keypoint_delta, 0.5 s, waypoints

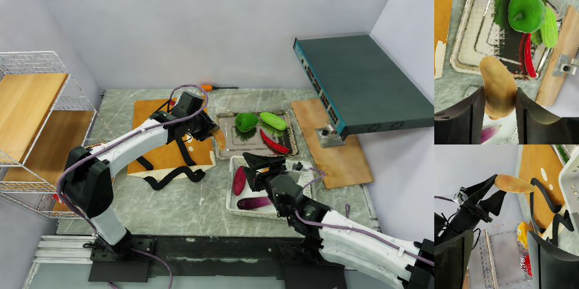R 83 687 381, -30 22 93, 3 98 -22, 59. L -30 713 528, 34 71 62, 67 -64 37, 30. Camera 888, -2 84 55, 100 2 0

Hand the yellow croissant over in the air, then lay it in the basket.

R352514573655457489621449528 L473475481467477531530464529
